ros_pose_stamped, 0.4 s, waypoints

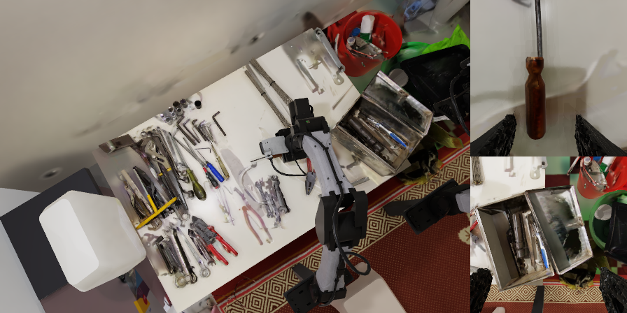R 274 -272 306, 44 1 -90, 0 -100 -1, 94. L 414 88 25, 9 19 -98, 95 -30 3, 51. Camera 316 335 1032, 16 -10 -98, -53 -85 0
right_pose: {position: {x: 0.2743, y: -0.2724, z: 0.3059}, orientation: {x: -0.975, y: 0.001, z: -0.224, w: 0.007}}
right_gripper: {position: 0.0939}
left_pose: {position: {x: 0.4144, y: 0.0878, z: 0.0250}, orientation: {x: -0.801, y: -0.589, z: -0.093, w: 0.051}}
left_gripper: {position: 0.0514}

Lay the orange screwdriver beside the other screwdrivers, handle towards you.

right_pose: {position: {x: 0.2741, y: -0.2723, z: 0.3060}, orientation: {x: -0.975, y: 0.001, z: -0.224, w: 0.007}}
right_gripper: {position: 0.0940}
left_pose: {position: {x: 0.4092, y: 0.0976, z: 0.0126}, orientation: {x: -0.805, y: -0.584, z: -0.082, w: 0.067}}
left_gripper: {position: 0.0516}
